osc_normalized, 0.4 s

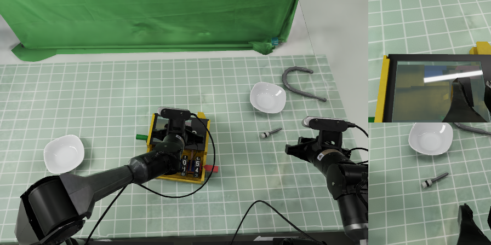R 262 -325 203, 63 -8 -77, -8 -100 3, 25. L 346 7 110, 69 -11 -72, -14 -99 2, 28. Camera -1 -1 860, 44 0 -90, 0 -100 0

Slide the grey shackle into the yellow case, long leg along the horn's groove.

[0.000, 0.000, 0.000, 0.000, 0.000, 0.000, 0.50, -0.121, 0.011, 0.128, 0.000, 0.000, 0.000, 0.43]
